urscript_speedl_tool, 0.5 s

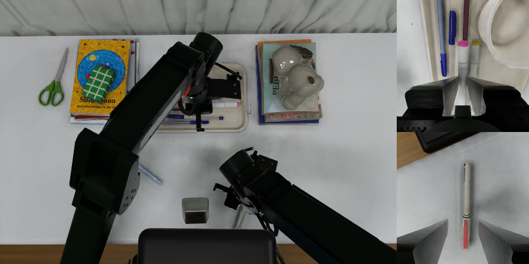R 106 797 42, 1 100 -2, -93 2 36, 36. L -3 797 282, 13 99 2, -4 -1 100, 13. Camera 843, -1 97 26, 100 1 0

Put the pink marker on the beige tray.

speedl(in_tool([0.000, 0.000, 0.000, 0.00, 0.00, 0.00]), a=5) # right
rq_move(142) # right
speedl(in_tool([0.004, 0.001, 0.022, 0.01, 0.00, 0.00]), a=5) # left
rq_move(177) # left
